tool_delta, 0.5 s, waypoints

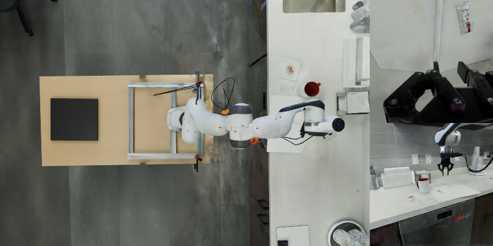R 738 1874 -61, 0 100 -1, 34 1 94, 39. Camera 2008, 0 100 -3, 100 0 0

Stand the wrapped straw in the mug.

R500490619500501504501
